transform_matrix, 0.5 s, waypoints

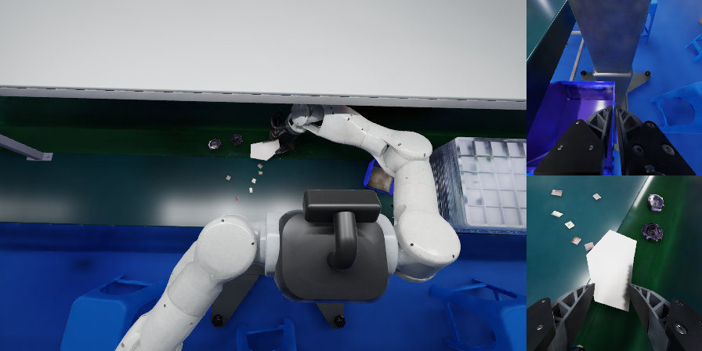R 391 86 38, -13 40 -91, 89 44 7, 49. L -31 162 -54, 0 -59 -81, -100 -1 0, 3. Camera -9 135 1030, 26 0 -96, 3 -100 1
right matrix: -0.432 0.893 -0.127 0.391 0.800 0.444 0.404 0.086 0.417 0.073 -0.906 0.038; gripper: 0.049
left matrix: 0.007 -1.000 0.000 -0.031 -0.809 -0.005 -0.588 0.162 0.587 0.004 -0.809 -0.054; gripper: 0.003

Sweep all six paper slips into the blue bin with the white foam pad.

right matrix: -0.460 0.877 -0.139 0.396 0.787 0.475 0.394 0.092 0.412 0.072 -0.909 0.029; gripper: 0.038
left matrix: 0.008 -1.000 0.000 -0.031 -0.808 -0.006 -0.589 0.162 0.588 0.005 -0.808 -0.054; gripper: 0.000
